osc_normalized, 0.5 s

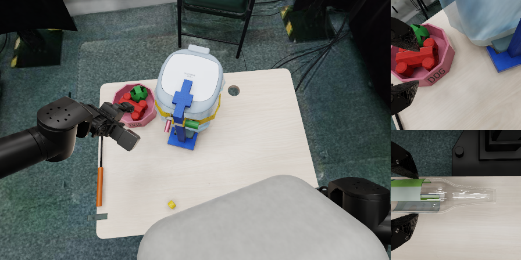R 139 -294 56, 0 2 -100, 100 1 0, 61. L 493 245 97, 35 -18 -92, -68 63 -38, 51. Camera 153 33 914, 31 -3 -95, -9 -100 0

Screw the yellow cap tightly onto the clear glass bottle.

[0.082, 0.172, 0.254, 0.233, -0.007, -0.001, 0.57, -0.243, -0.068, -0.026, 0.059, -0.152, -0.261, -0.08]
